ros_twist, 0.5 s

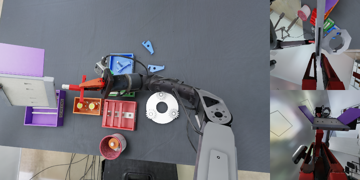R 364 33 251, -19 76 62, -46 49 -74, 12. L 366 235 355, -7 -80 -59, 88 23 -42, 12. Camera 297 -210 676, 13 19 -97, 1 -98 -19

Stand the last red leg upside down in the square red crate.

right_twist: {linear: {x: 0.000, y: -0.006, z: 0.000}, angular: {x: -0.01, y: -0.01, z: 0.00}}
right_gripper: {position: 0.000}
left_twist: {linear: {x: 0.007, y: 0.003, z: 0.002}, angular: {x: 0.01, y: -0.01, z: 0.00}}
left_gripper: {position: 0.000}
